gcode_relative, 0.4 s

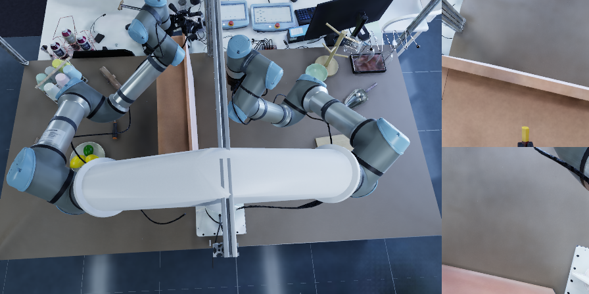R 401 -93 553, -1 -1 -100, -97 -24 1, 48. L 677 190 483, -1 1 -100, -97 -25 0, 6. Camera -170 -5 1633, 31 -1 -95, -6 -100 0

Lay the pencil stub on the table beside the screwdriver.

T1 G91 G1 X0.0 Y0.0 Z0.0 A0.0 B0.0 C0.0 S48.1
T2 G91 G1 X-0.5 Y-0.2 Z-0.1 A0.0 B0.0 C0.0 S0.0
